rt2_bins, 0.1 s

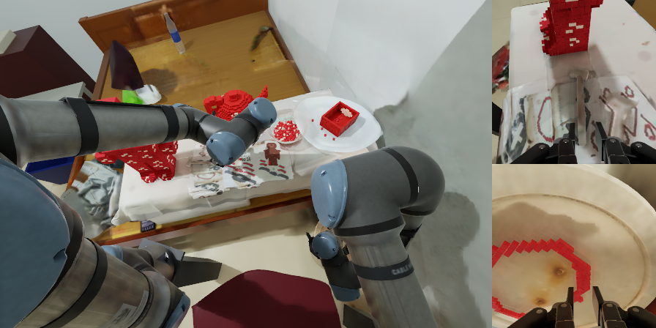R 316 -217 -297, 31 -37 -87, 77 63 1, 24. L 408 322 53, -11 63 -77, 99 17 0, 26. Camera 121 27 654, 42 25 -88, 27 -95 -14

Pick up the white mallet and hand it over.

0 128 128 129 128 128 128 184 128 128 128 128 128 128 180
